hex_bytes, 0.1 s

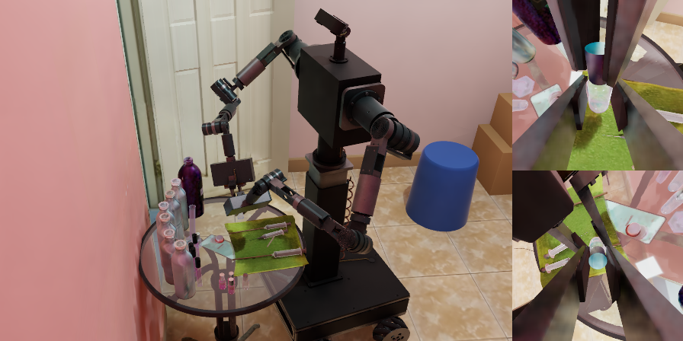R -67 1176 1515, 16 88 -45, -97 23 9, 16. L -61 1208 1496, -27 79 54, 91 3 40, 22. Camera 1303, 0 56 83, 100 0 0

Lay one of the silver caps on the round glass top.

8017F97E280D7F86BAE40800800800800800800DB2
